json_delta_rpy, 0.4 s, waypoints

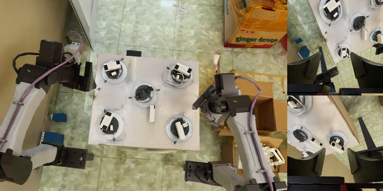R 223 -231 137, 20 10 -98, -57 -80 -19, 63. L 279 218 188, 37 -39 -84, -25 -92 32, 85. Camera 31 -28 1037, 25 3 -97, 11 -99 0

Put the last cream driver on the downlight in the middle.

{"right": {"position": {"x": 22.8, "y": -9.6, "z": 34.5}, "rotation": {"roll": 1.0, "pitch": -10.5, "yaw": 13.8}, "grip": 0.84}, "left": {"position": {"x": -5.4, "y": -52.8, "z": -14.9}, "rotation": {"roll": 4.7, "pitch": -0.3, "yaw": 6.8}, "grip": 0.91}}
